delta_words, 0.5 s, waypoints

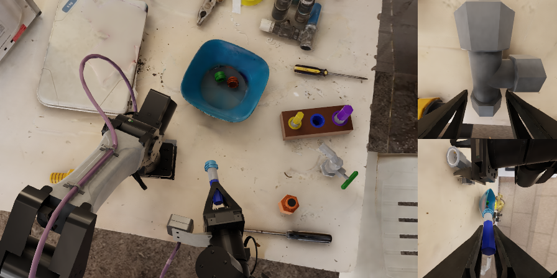R 14 864 112, -16 36 92, 0 -93 36, 16. L -121 966 177, 0 100 -1, 100 0 -6, 60. Camera 990, 0 97 24, 100 0 0

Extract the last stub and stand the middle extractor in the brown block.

R left 1 up 1 away 1 tipaway 0 close 16 L up 23 near 1 tipaway 0 open 1
